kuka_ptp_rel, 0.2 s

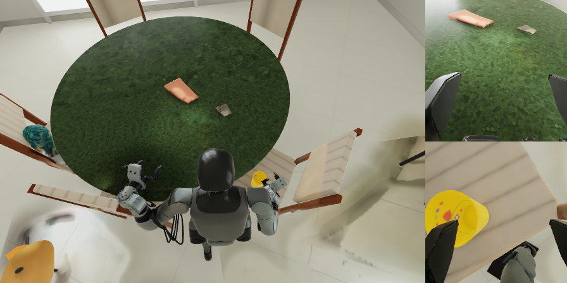R joints 8 -13 -13 -2 68 26 -38, 157 -297 -123, 37 -34 -87, -86 -49 -18, 81. L joints 8 44 98 -45 -35 86 -82, 153 290 220, 91 -32 -28, -31 -95 7, 82. Camera -175 7 1029, 48 3 -88, 1 -100 -2

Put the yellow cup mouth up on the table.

R: PTP_REL {A1 -4.75, A2 0.29, A3 0.43, A4 5.46, A5 -0.41, A6 0.19, A7 -1.33}
R: GRIP(81.7)
